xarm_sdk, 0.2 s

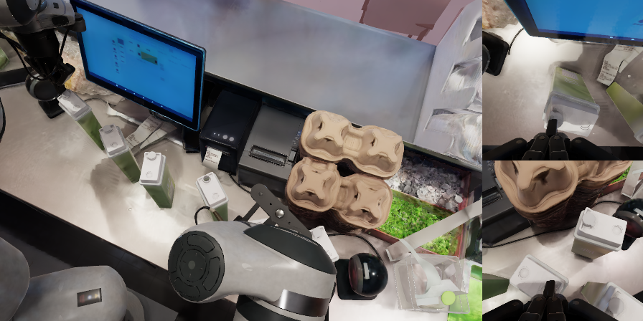R 266 45 231, 37 -14 -92, -41 -91 -2, 0. L 417 664 230, -20 -1 -98, 1 -100 1, 0. Camera 105 27 906, 41 18 -89, 41 -91 0
right.set_servo_cartesian([266.4, 45.0, 231.0, -178.6, -23.1, -24.9])
right.set_gripper_position(3)
left.set_servo_cartesian([416.7, 663.8, 230.4, 179.6, 11.4, 0.5])
left.set_gripper_position(1)

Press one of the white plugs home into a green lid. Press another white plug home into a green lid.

right.set_servo_cartesian([265.4, 46.2, 216.0, -180.2, -22.9, -24.3])
right.set_gripper_position(0)
left.set_servo_cartesian([413.8, 662.4, 216.2, 180.0, 11.1, 0.0])
left.set_gripper_position(0)
